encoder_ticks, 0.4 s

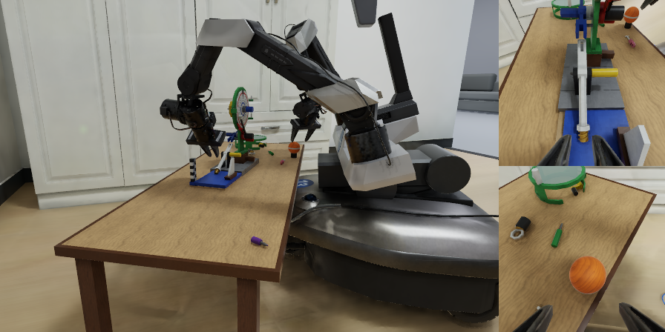R joints 60 117 -26 4 -44 119, 150 -223 386, 31 -39 -87, -80 -60 -2, 61. L joints -16 132 -92 27 -33 80, 395 124 388, -7 -61 -79, -99 10 1, 20. Camera 76 1048 600, 21 -95 -25, -98 -21 0
2731,3374,1747,2092,1543,3402,61,1865,3545,1002,2357,1673,2960,20

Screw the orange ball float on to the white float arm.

2627,3405,1824,1901,1544,3268,62,1865,3545,1002,2357,1673,2960,21
